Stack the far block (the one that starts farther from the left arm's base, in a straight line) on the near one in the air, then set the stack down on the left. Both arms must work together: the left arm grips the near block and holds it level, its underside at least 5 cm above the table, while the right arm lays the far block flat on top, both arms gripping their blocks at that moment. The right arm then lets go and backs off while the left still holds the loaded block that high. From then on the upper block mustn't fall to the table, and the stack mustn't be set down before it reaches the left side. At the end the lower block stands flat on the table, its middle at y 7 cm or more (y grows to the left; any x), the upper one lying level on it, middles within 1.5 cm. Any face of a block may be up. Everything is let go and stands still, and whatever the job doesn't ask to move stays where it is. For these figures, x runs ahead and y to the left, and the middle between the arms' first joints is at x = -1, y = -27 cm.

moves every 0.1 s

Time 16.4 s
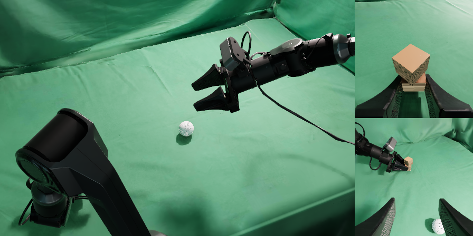C545 R508648415411545497496501600060 L438688401499545589600499502030

L500510499
L501510499
L501508499
L501506499
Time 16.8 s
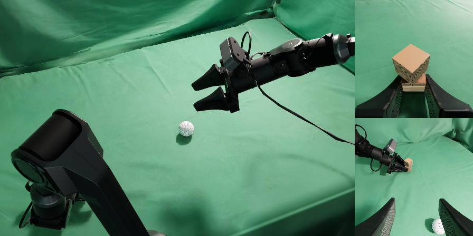C545 R508648415411545497496501600060 L438690401499545589600500502030

L501504499
L502504500
L502504500
L502503500
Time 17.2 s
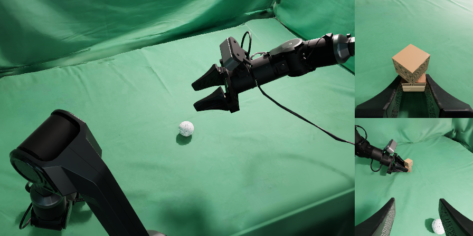C545 R508648415411545497496501600060 L438691401499545589600499502030

L501502500
hold
hold
hold
L501500499499499500536
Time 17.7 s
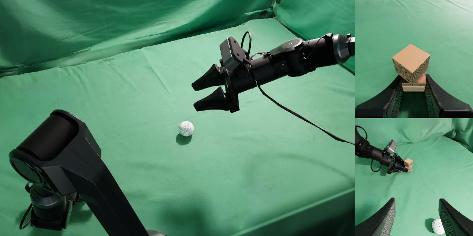C545 R508648415411545497496501600060 L438691402499545589600499501032

L501500499499499500536
L501495493499499500529
L501489487499500500509
L502481479
